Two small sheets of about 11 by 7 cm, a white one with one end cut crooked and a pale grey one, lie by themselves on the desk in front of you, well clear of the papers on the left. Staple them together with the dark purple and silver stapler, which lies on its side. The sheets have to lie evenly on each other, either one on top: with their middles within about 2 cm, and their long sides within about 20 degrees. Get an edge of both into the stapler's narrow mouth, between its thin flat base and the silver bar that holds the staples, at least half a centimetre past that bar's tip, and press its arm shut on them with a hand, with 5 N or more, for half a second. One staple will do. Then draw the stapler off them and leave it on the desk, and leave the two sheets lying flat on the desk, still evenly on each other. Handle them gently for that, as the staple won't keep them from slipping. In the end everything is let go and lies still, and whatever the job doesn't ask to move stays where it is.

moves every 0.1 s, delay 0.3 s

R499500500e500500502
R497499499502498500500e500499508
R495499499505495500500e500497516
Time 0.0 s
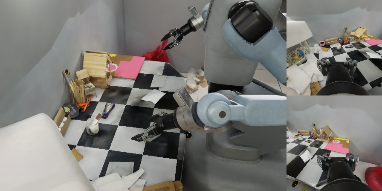C536 R522673594418557491491503600104e665636561 L496672436427558536546503589104e640636421

R492498498507492500500e499496525
R490498497509490499500e498494533
R488498495511487499500e496491540
R486497494512485500500e494489545
R484498492514483500500e491486550
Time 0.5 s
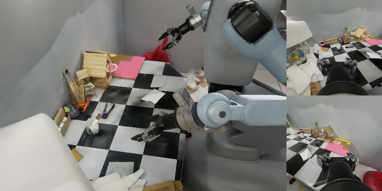C536 R520672593419557489483495598104e664634569 L496672436427558536546503589104e640636421

R484499489515482500500e487482554
R483499486516480500500e483478556
R485501484517478499500e477474559
R486502482518476499500e471470559
R487503480519474500500e466466558
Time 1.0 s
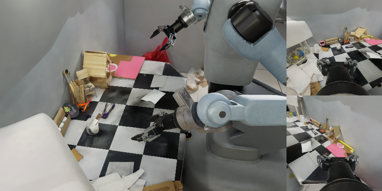C536 R513671590422560481459474587104e661628590 L496672436427558536546503589104e640636421

R489505478519473500500e460462555
R493508477518472499500e455459551
R496510476518471498500e449456546
R500513478519471498500e444453540
R503514479519471498500e441451533
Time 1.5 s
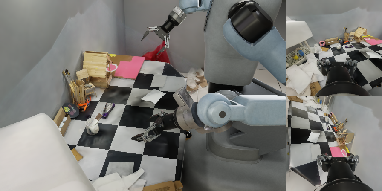C536 R506672579435569469425449543104e642610622 L496672436427558536546503589104e640636421

R507516481518470497500e438451525
R510517484518470496500e437451517
R511517488517471496500e436452510
R514517491517471495500e436452502
R514517498517472495500e438454495
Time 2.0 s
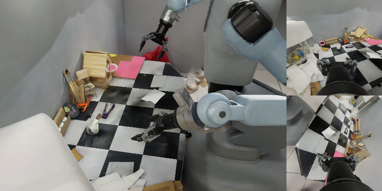C536 R508678569456583465417448480104e613585639 L496672436427558536546503589104e640636421

R515515501516473495500e442458489
R516515504515474494500e445461484
R514513507514476495500e448464480
R513511510513478495500e453468477
R513509511512480494500e459473476
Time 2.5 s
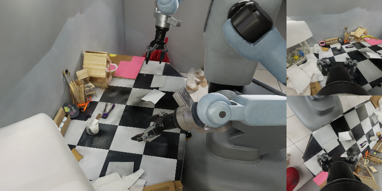C536 R515686567480595475438468429104e582563637 L496672436427558536546503589104e640636421

R508506512511483495500e464477476
R507505512510485496500e469481477
R507504511509487496500e474485479
R505503509507490497500e480488482
R503502508505493498500e486492487
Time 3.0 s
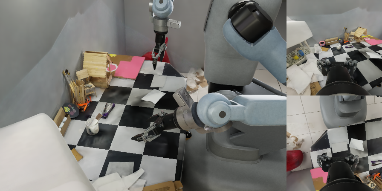C536 R520690572495600492467490406104e560548626 L496672436427558536546503589104e640636421

R502502505503496499500e492496493
R500501502e496498497
hold
hold
hold
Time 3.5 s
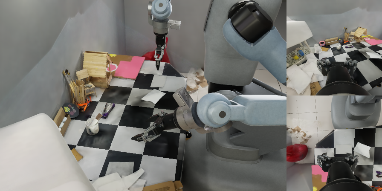C536 R522691575499600501480501402104e552543619 L496672436427558536546503589104e640636421

hold
R502505500500500499475 L494501514496507498494
R502510499500500499475 L488501527493514496494
R501512499500501500460 L483498536492518497489
R501512498500501501470 L483499536492517497492e443469412
R501507499500501500480 L490500522495510498495e461462431
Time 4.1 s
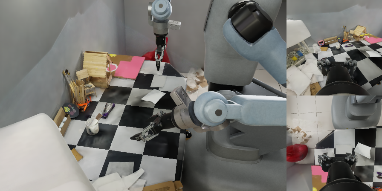C536 R522692576500600501480501402091e551544619 L494673439431562538551505586101e636635414

R502507499499500500468 L497508519493511495492
R500509499500501500473 L491505527492514495493
R502512499500501500482 L487504531489518495488
R500512500500500500495 L487505531490518495492
R500512500 L484504530490517496488
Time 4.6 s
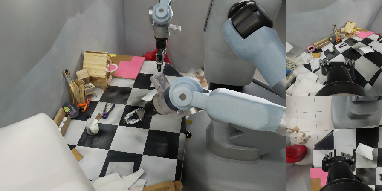C536 R523697575500600501479501402040e548547618 L487672454445570546571510570090e610621382

R498512500 L483503529490516496492
R499509500 L482503526490516497488
R499506500 L483506529488518496492e392393556
R499502499 L489506518492512497495e441451540
R498502499 L489506516494510498492
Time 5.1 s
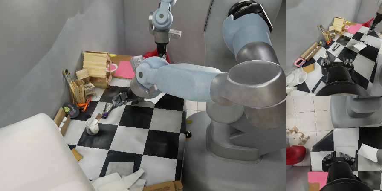C536 R524703575500600501478501402029e544551618 L480673471465580549589512545074e558582367

R498504500 L487508520492513496493
R499503500 L480510523492516497491
R499501500 L478515518493514497494
L479521512492513497493
L478522510492513497495
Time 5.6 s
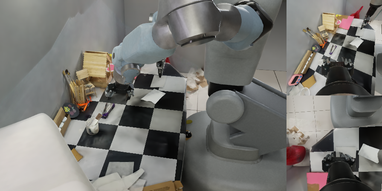C536 R524704575500600501478501402028e543552618 L476676481481588543597510522063e526553386

L479521508493512497493
L481518507495509498495
L485515506496507498500
L491509503497504499500
L492506503498504500495
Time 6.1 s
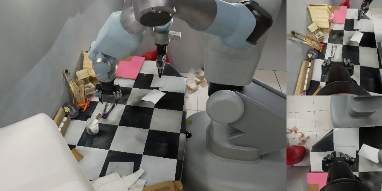C536 R524704575500600501478501402028e543552618 L466686489498594534600504494053e507552410

L493507503498505499495
L493507504498504499500
L493506503498503499500
L495505503499503499500
L495504503499503500500
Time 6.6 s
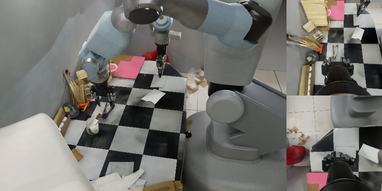C536 R524704575500600501478501402028e543552618 L462690490503596529599501485048e501554419

L496504502498502500500
L497504503498503500500
L497504502
L498502501
hold
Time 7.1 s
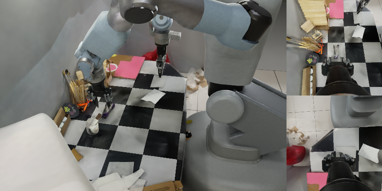C536 R524704575500600501478501402028e543552618 L460693492505596526598500480047e499555423

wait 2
R499498501
R499495501
R499496500500500500488
R500498499500500500488
R501500499500500500481
R500501499500500500487
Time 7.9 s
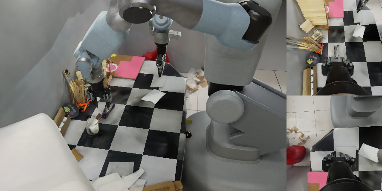C536 R523703575500600501478501402026e544552618 L459693492505597525598500479047e498556425

R500501499500500500493
R500500500
hold
hold
hold
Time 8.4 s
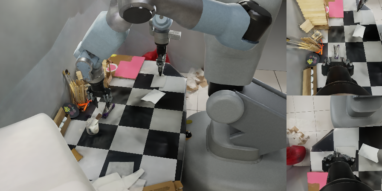C536 R524704575500600501478501402008e544552618 L459693492506597525598500479047e498556425

hold
R500492500 L500506500500501499500
R500484500 L501512499
R499474495 L501514498500501500500
R498467492 L501512498
R497467490 L500510498500501500500
R496468487 L500509498
R495467484 L499508498
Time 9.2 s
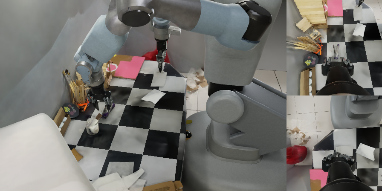C536 R523696575500600501478501403008e548547618 L460697492507596526597499477047e497559426

R494467484 L500507499
R492471479 L499507499
R491475475 L499508499
R490479475 L499508499
R489486472499503501500 L500505499500500500470
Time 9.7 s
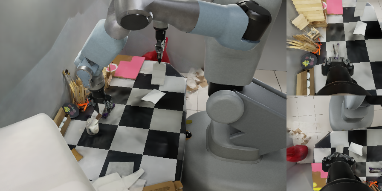C536 R522681569500600501477501403008e554537616 L460701492507596526597499476047e496561426

R486491468498507501500 L500502499500500500470
R486493468498508501500 L499500499499500501478
R486497467498509502500 L499500499499500501493
R486500466498509502500 L499500499500500500494
R487501465498508501500 L500500498500500500494
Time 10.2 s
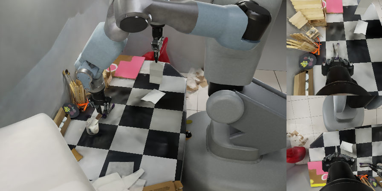C536 R517672553500600499471499404008e548532607 L460703492507596526597499476024e495563427

R490500476498505500500 L500500498500500500504
R490500476498505500500
R488501470498508501500
R487501466498508501500
R491500476499505501500
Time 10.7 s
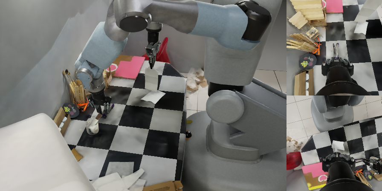C536 R511671538498600496458495410008e539533599 L460703492507596526597499476023e495563427

R491500481499504501500
R493501481498505501500
R493501482498504501500
R495500485499503500500e491511499
R495500487499503500500e492512501
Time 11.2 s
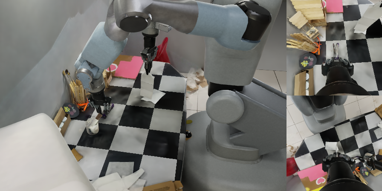C536 R507672525495600494448492415008e532535592 L460703492507596526597500476023e495563427

R496501489
R497500492500502500500
R498500493
R498500494499501500500e496509503
R498501494499502500500e496512506
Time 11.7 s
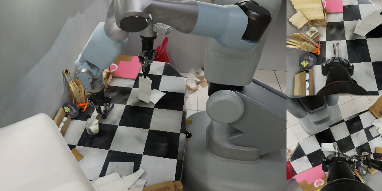C536 R505672519494600493443491418008e529539591 L460703491507596526597500476023e495563427

R497501494
R498500495
R499500497
hold
hold
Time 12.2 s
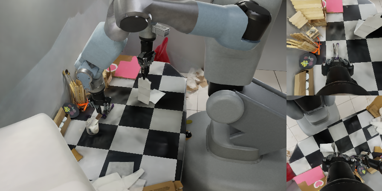C536 R504672516494600492441490419008e527542591 L460703491507596526597499476023e495563427

hold
hold
hold
hold
hold
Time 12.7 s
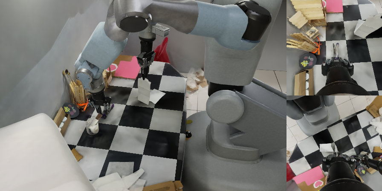C536 R504672516494600492441490419008e527542590 L460703491507596526597499476023e495563427

hold
hold
hold
hold
hold
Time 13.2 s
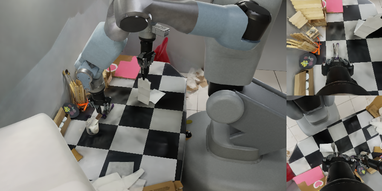C536 R504672516494600492441490420008e527542590 L460703491507596526597499476023e495563427

hold
hold
hold
hold
hold
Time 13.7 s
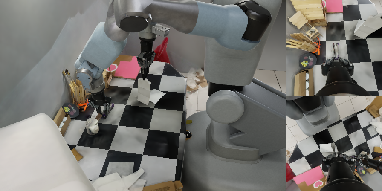C536 R504672516494600492441490420008e527542590 L460703491507596526597499476023e495563427

hold
hold
hold
hold
hold
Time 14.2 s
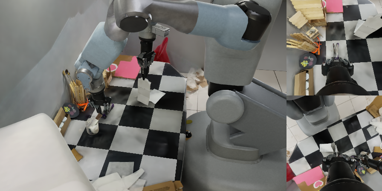C536 R504672516494600492441490420008e527542590 L460703491507596526597499476023e495563427

hold
hold
hold
hold
hold
hold
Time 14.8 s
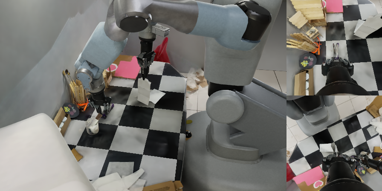C536 R504672516494600492441490420008e527542591 L460703491507596526597499476023e495563427

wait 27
R504512506495500504500 L500497500
R509523511490500507500 L500493500
R522529521490500505500 L504494508500499500500
R525526522490500505500 L509497515500498500500
R521519517493500503500 L510499516
R521520516 L510499515500499501500
R517523518 L509499516
